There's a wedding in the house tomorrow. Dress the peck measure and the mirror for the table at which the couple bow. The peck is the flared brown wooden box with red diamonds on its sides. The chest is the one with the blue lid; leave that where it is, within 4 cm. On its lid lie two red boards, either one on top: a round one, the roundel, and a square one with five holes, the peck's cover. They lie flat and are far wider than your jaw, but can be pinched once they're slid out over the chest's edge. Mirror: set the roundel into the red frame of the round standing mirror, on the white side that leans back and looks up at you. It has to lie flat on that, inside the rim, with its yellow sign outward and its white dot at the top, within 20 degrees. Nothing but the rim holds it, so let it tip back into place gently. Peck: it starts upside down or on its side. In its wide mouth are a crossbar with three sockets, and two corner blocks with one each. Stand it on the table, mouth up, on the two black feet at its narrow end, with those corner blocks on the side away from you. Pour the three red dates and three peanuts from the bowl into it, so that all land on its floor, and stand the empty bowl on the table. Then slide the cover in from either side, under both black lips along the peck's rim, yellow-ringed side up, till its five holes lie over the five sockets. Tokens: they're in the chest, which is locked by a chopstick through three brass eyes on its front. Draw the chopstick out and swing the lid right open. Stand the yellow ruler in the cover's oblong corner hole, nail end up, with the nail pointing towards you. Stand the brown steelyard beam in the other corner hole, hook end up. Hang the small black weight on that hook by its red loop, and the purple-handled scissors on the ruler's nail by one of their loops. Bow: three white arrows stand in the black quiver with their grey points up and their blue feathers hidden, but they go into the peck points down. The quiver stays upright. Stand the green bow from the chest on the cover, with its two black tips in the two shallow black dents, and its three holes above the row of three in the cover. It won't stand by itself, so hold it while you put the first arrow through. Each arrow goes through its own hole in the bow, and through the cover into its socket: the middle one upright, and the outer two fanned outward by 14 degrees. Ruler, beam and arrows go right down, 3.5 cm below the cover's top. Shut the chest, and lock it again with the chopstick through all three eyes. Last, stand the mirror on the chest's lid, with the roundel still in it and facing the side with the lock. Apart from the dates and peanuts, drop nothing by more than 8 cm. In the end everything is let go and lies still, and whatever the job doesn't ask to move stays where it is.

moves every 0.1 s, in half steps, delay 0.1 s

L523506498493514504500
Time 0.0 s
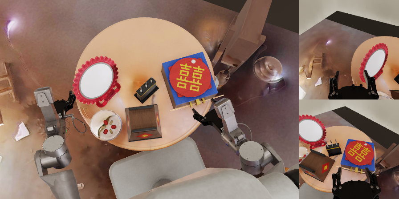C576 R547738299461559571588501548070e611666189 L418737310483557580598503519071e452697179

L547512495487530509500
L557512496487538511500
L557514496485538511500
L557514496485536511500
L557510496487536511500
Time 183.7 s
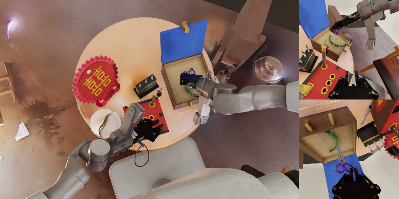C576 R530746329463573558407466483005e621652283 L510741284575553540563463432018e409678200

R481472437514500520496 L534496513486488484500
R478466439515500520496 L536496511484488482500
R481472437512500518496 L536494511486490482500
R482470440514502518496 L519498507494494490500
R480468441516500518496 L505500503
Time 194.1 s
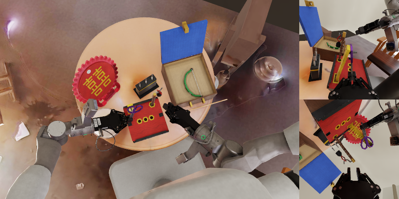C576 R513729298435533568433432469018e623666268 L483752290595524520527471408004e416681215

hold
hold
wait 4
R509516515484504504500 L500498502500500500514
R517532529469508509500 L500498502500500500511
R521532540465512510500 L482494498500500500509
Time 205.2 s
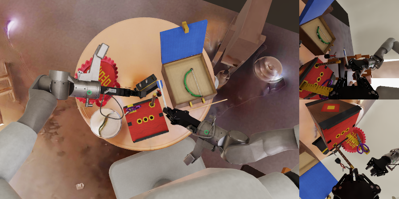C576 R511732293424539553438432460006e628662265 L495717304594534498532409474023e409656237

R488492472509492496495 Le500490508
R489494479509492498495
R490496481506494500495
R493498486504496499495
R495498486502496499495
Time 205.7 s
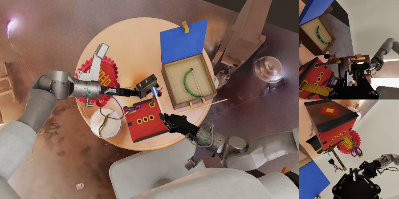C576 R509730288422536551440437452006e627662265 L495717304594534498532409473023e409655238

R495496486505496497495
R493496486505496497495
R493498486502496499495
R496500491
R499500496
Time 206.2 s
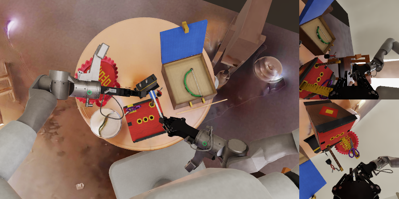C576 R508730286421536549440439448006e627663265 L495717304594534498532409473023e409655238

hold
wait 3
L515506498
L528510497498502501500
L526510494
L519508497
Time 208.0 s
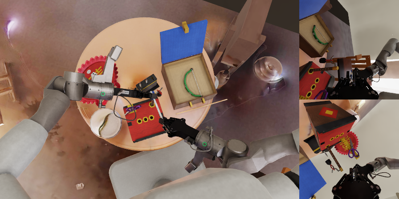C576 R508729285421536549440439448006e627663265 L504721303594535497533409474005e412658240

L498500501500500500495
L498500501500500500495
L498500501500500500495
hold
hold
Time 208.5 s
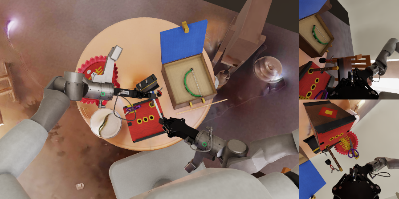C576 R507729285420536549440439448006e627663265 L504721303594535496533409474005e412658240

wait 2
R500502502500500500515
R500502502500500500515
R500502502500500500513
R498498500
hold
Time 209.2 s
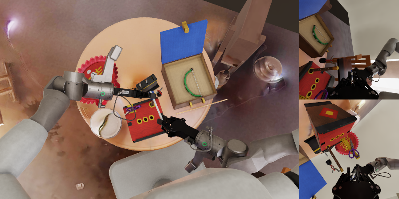C576 R508730285421536549440439448020e628662265 L504720303594535496533409474005e412658240

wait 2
R528498495499498496500
R558498490497498489500
R548502491496498491500
R527524517493498486500 L486494498506498501495
R515542539491496479500 L472488497512496503496
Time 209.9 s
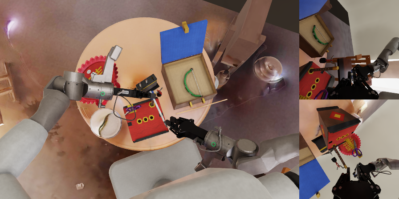C576 R516732284423544546437442449020e631656265 L503720303594535497533410473005e411657239

R513540553493496480500 L468484496512496503496
R514538557493496480500 L477484494519494507496
R520542559492496475500 L483486494527492509496
R516528551495498480500 L490486489521496505496
R518526552493498478500 L493492488523496506496
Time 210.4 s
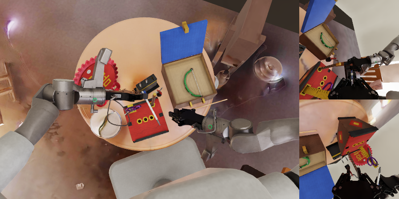C576 R520743295431561539428450451020e630654268 L497718302591540508540417461005e404655231

R522536553490496473500 L492492490529492509495
R515520547496498483500 L497494489519494505496
R517518548494496482500 L499494487521496505496
R527532548488494472500 L494496490529492509495
R531530566489496468500 L492494483532490510496
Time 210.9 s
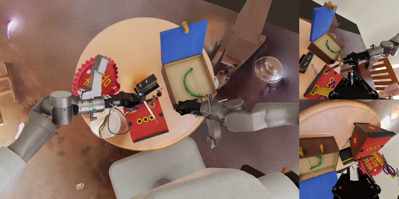C576 R527752305447580528420464452020e627655273 L495717301587543525550433445005e399654221

R528528561489496468500 L493494480532490510496e484506442
R526528558489494468500 L491494477532492510496e486506441
R527530556487494468500e460530529 L489492477533492508496
R527532554487496468500e453532529 L482492475533490508496
R524534551489496470500 L477492469531490510496
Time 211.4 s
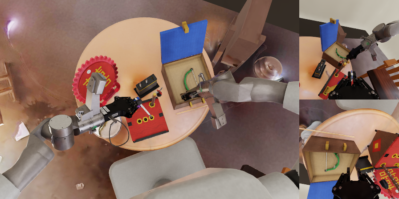C576 R535760316470594516415481451020e619659279 L491715299580541544560456433005e395653208

R522538545489496470500 L472492464529490509496
R519536540490496473500 L472490464525492506496
R513528530492496482500 L477494469517494504496
R506512518496498491500 L479494476513496505496
R500502506 L481494479511496505495
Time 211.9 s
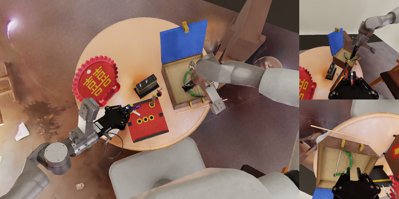C576 R540769325491599506414495449020e607665286 L483712292573535559568478430005e393649196

L482494481510496502495
L487496484508498502495
L491496487
L492496490504498501495
L492496490506498501495
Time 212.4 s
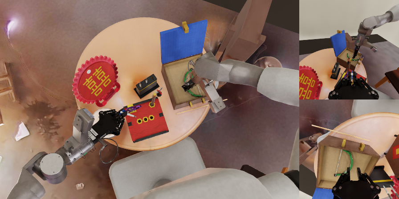C576 R540769325492599506414496449020e606665287 L480711289570533563570484430005e392647191

L493498488506498501495
Re500490508 L492498490
Re500488508 L496498493
R501500504 L499498496
L503498497
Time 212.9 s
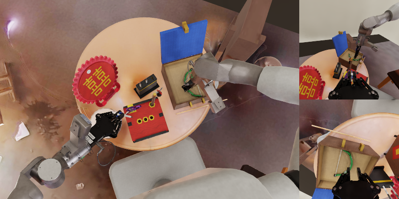C576 R540769324492599506414496449020e606664288 L477711288569532565571488430005e392645189

L503500497
L503500497
L503500497
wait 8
R500516500500502500495
R498530500500502500495
R501530494
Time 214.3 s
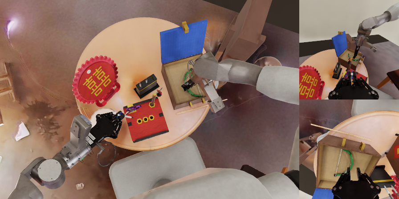C576 R540771325491599506414496450017e605664288 L478711287570531565571487430005e392645189

R501524494
R500522498
R501520496
R501512496
R501510496
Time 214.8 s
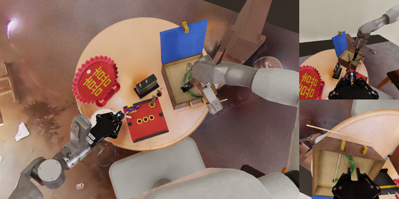C576 R540776325492599506414496450016e603666288 L478711287570531565571487430005e392645189

R500512498
R502514499
R502514499
R500512498
R501508496500500500484
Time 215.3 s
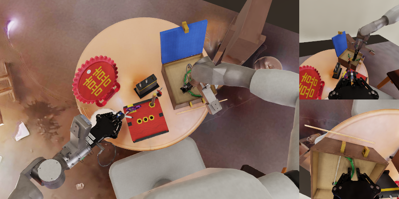C576 R540779325492599506414496450016e602667288 L478711287570531565571487430005e392645189

R501504496500500500484
R501502496498500500493
R500500498498500500495
R500500498500500500495
R500500498500500500495
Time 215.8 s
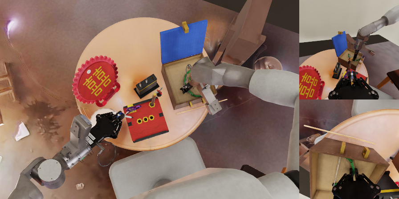C576 R540779325492599506414496450006e602667288 L478711287570531565571487430005e392645189

hold
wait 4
R504480507500508500495
R506458516500516500495
R509452529500528502495
R509456539500536502495
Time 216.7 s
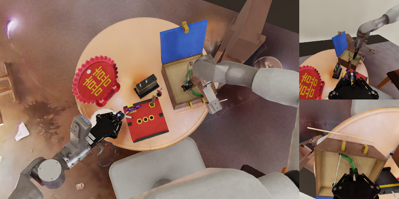C576 R541774327493600506410496457006e603666288 L478711287570531565571487430005e392645189

R512466542502538500495
R511472538502538500495
R511478532500540500495
R511482530500540500495
R510486527502538500495
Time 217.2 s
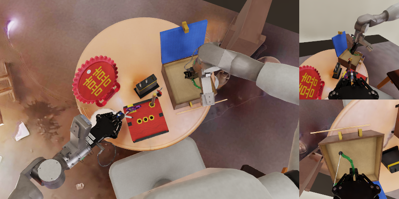C576 R544766336495600509400496494006e605666287 L478711287570531565571487430005e392645189

R511488523502538500495
R510492517500538500495
R510494517500540500495
R507494514500538500495
R507494512500538500495
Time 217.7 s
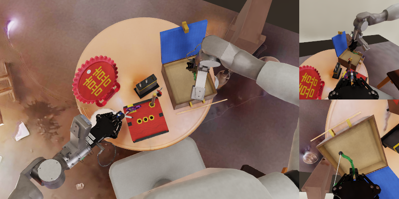C576 R547764340499599510404496528006e605667287 L478711287570531565571487430005e392645189

R506496508500538502495
R507498506500540502495
R505500503500540500495
R501502502500538500495
R500504500498538500495
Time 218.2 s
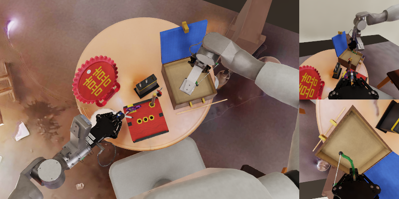C576 R548763342503599511419496559006e604668286 L478711287570531565571487430005e392645189

R502504500498538500495e492498506
R500504500500538500495e492496506
R501504502502538500495
R496508499500538500495
R495510497500538500495
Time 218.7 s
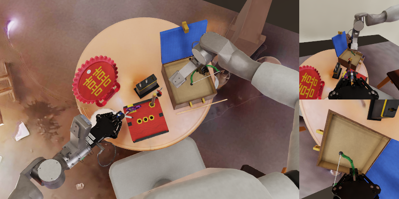C576 R549764342506599509444496583006e601670286 L478711287570531565571487430005e392645189

R493512496500538500495
R493514494500538502495e484502506
R489516493498538501495e482502508
R492516498500538498495
R484520498500538500495
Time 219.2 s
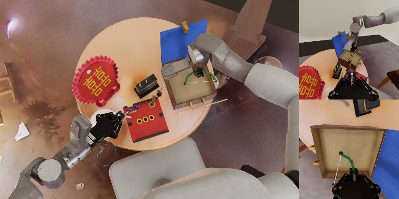C576 R547767341509599506473496596006e597672286 L478711287570531565571487430005e392645189

R483526496500538500495
R484530496500534500495
R484530496500526502495
R488526497500520500495e475508502
R492520498500516500495e480504505
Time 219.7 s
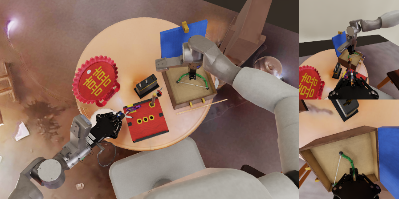C576 R543774340510599504501496600006e590677285 L478711287570531565571487430005e392645189

R498510501500508500495
R500508502500506500495
R498512501
R496514499500504500495
R498514500500504500495
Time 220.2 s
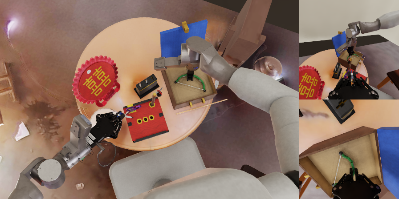C576 R542777340510599503507496600006e587677286 L478711287570531565571487430005e392645189

R498514500500504500495
R500508500
hold
hold
hold
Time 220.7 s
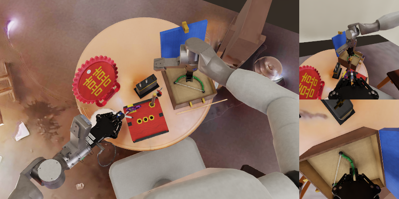C576 R542779340510599503509496600006e586678285 L478711287570531565571487430005e392645189

hold
R500500500500502500514
R500500500500502500513
R500502500500500500511
hold
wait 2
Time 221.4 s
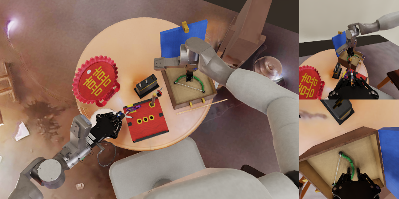C576 R542779340510599503509496599018e588678284 L478711287570531565571487430005e392645189

hold
R498496500500500515500
R496492499502500532500
R504490501503500536500
R504492499503500536500
R502494499503498538500
R505498497503500536500
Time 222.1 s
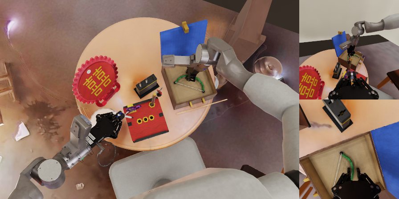C576 R540777340482598505509496600018e598679279 L478711287570531565571487430005e392645189

R507500498503500536500
R505500497503500536500
R510502501503500536500
R509504498501500535500
R509504498502500533500
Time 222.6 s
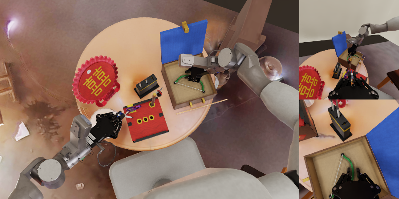C576 R539776340446584508508496600018e605680272 L478711287570531565571487430005e392645189

R506504500501500535500
R504504499501500535500
R504504499501502535500
R501502502501502521500
R503504503
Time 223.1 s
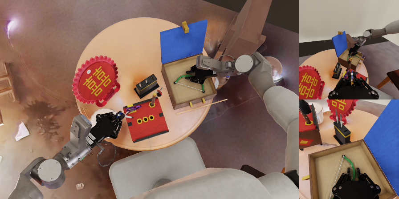C576 R540777339425565509509497600018e601683271 L478711287570531565571487430005e392645189

R499496504
hold
hold
R498504501
R498508501
R498512501
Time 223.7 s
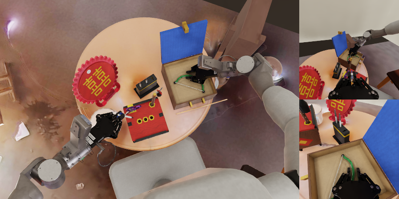C576 R539777340424565509509496600018e600683272 L478711287570531565571487430005e392645189

R500508502
R500504502502500500482
R500502500502500500482
R500502498500500498491
R500502498499500498495
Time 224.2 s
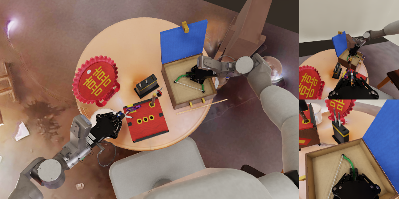C576 R539778340424565510509495599006e598684273 L478711287570531565571487430005e392645189

R500502498500498500495
R500502498500498500495
hold
hold
hold
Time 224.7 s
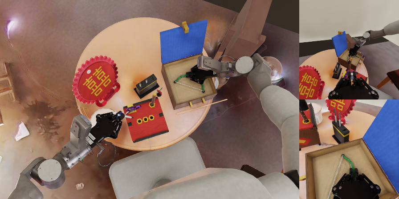C576 R539778340424565510509495600006e600683272 L478711287570531565571487430005e392645189

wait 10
R500474498
R500446498
R500426500504500501495
R499424496506498501495
R492436475520492503495
R488446460534486503495
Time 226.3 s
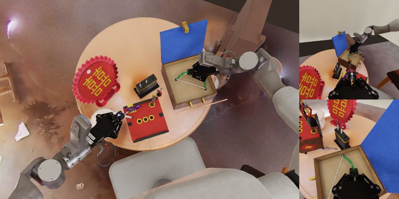C576 R539763340425564513508489599006e612678266 L478711287570531565571487430005e392645189

R484460440537484501495
R482462442537484501495
R480464441535484501495
R477464445535484501495
R473468444537486501495
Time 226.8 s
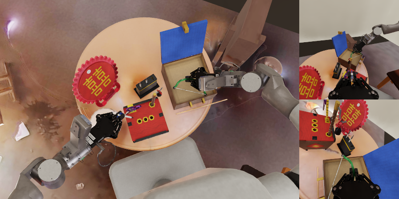C576 R534754327423559524494456590006e624672256 L478711287570531565571487430005e392645189

R471470445536486503495
R469474443534486503495
R466476446535486501495
R460478445535486501495
R456480446534486503495e500510469
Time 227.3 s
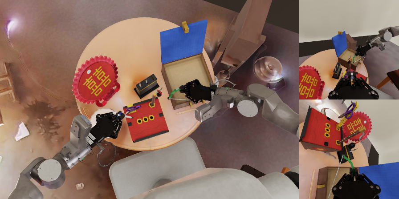C576 R526747315419549533484428568006e628669250 L478711287570531565571487430005e392645189

R452484446534488503495e494518467
R451486450536490503495
R443488448536488503495
R439492449534488503495
R435494455532490502495
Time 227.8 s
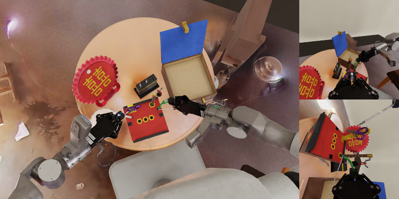C576 R515745304416538538479411541006e626673244 L478711287570531565571487430005e392645189

R435496457532492502495
R455498472522494502495
R455502474520494501495
R450504479525494500495
R447504472520494501495
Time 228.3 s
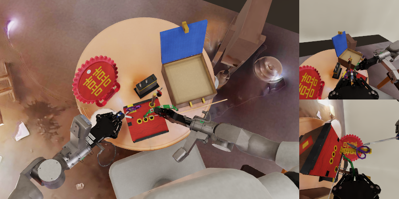C576 R500745294413527541476404513006e619681241 L478711287570531565571487430005e392645189

R457504481516496500495
R467504485514496502495
R472504489510496501495
R477506492508498500495
R481502495508498500495
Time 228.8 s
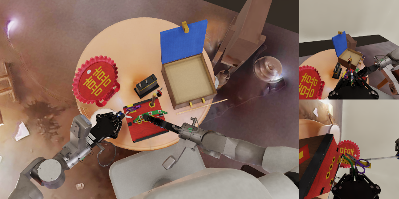C576 R492746290411522541476403500006e613686240 L478711287570531565571487430005e392645189

R485502494
R488502497504500501495
R488502497504500501495
R488502497504498501495
R488502497504498499495
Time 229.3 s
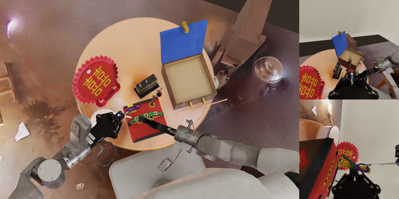C576 R488746289411519541477403495006e611688239 L478711287570531565571487430005e392645189

R492502498
hold
hold
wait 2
R504508501502500499495 L504508501
R506516501503498497495 L506518501502500500495
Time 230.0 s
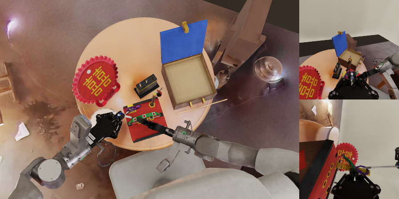C576 R488747288411519541476403493006e610689240 L478711287569531565571487430005e392646189

R506512500 L508524500
L508526500
R500504498 L508522500
R500508498 L508518500
R500510500 L508516500
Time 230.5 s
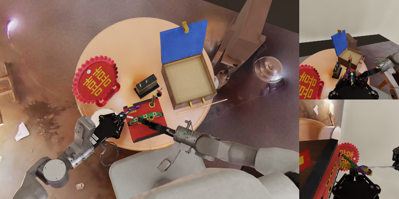C576 R488749288411520540475404492006e609689240 L479716288569531565571488430005e393648191

R500506500 L504510499
R498504500 L504510499
R499506498 L504510501
R500508498 L506514501
R500508498 L506512501
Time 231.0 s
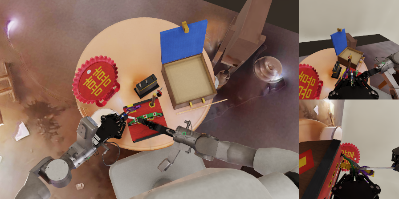C576 R488750288411520540475404492006e608689240 L480718288569531565571488430005e393650193

L504508499
hold
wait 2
L500504500498500501495
L500506502495500503495
L499506504
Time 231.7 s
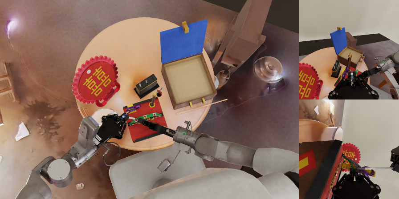C576 R488751288411520540475404492006e608690240 L480720288569532565571488431005e393651193

L499502504495500503495
hold
L501494504
L500496502
hold
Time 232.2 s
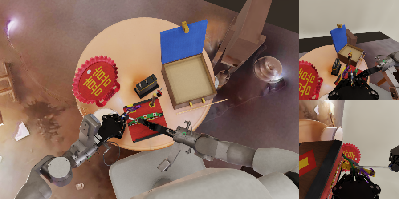C576 R488751288411520540475404492006e608690240 L480721288568535564571487431006e393651194

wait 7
L500502500502500500507
L499504498
L499506498
L499506498
L500504498
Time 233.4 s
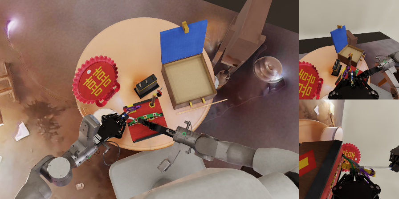C576 R488751288411520540475404492006e608690240 L480721288568535564571488431006e393651194

L500504498
L500508498
L502510499
L505514497
L505514497
L504514499
L504512499
L504516499
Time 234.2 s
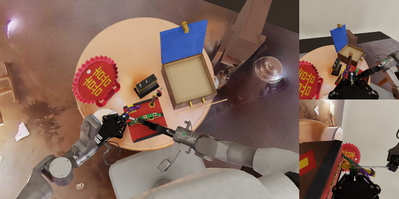C576 R488751288411520540475404492006e608690240 L481723288568535564571488431006e394652195

L504520499
L506524500
L506524500
L506526500
L506526500
